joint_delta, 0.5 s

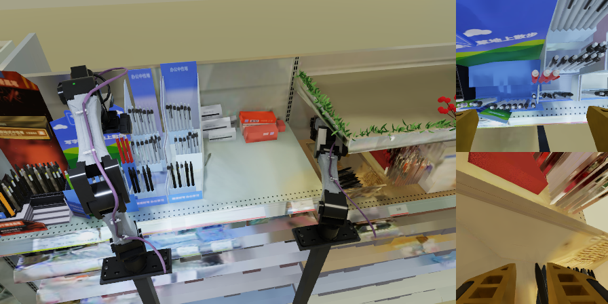R joints -20 178 156 -74 61 58, 435 -621 73, -35 -80 -49, -83 2 56, 22. L joints 12 76 98 -82 7 12, 279 347 449, 50 -2 -87, -3 -100 0, 93. Camera -507 117 1004, 74 -13 -66, -18 -98 0

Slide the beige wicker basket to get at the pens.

R499494499496410410501
